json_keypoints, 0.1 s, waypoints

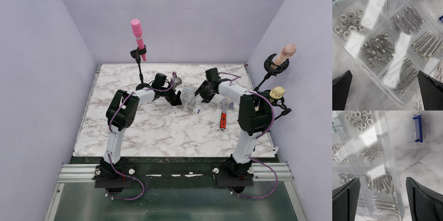R 437 -179 52, 46 11 -88, -52 -77 -37, 52. L 431 -43 43, 20 -85 -49, -89 -37 27, 76. Camera -119 46 840, 50 -1 -86, -1 -100 1
{"right": {"points": [381.4, -192.0, 158.1, 455.4, -151.3, 65.4, 417.7, -206.9, 39.1]}, "left": {"points": [406.7, 59.1, 102.4, 387.9, -60.2, 56.4, 473.1, -25.0, 30.3]}}

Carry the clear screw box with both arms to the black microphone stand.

{"right": {"points": [385.2, -181.2, 148.3, 452.2, -137.5, 51.7, 412.7, -193.0, 26.6]}, "left": {"points": [407.0, 59.5, 98.0, 386.2, -60.6, 55.3, 471.7, -27.5, 27.7]}}
